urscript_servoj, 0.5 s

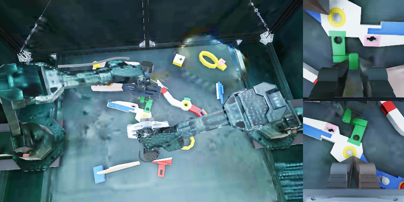R joints 7 39 -12 -35 70 -69, 54 31 26, 54 1 -84, 1 -100 0, 0. L joints 21 27 2 0 59 -52, 152 41 33, 2 -3 -100, 33 94 -2, 16. Camera -168 27 795, 37 -3 -93, -9 -100 -1
servoj([0.1158, 0.6790, -0.2064, -0.6116, 1.2218, -1.2055]) # right
rq_move(255) # right
servoj([0.3639, 0.4769, 0.0398, 0.0053, 1.0210, -0.9043]) # left
rq_move(183) # left

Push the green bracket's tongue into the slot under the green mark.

servoj([0.1202, 0.6930, -0.2030, -0.6033, 1.2177, -1.2088]) # right
servoj([0.3135, 0.4479, 0.0897, 0.0028, 1.0203, -0.9089]) # left
rq_move(255) # left
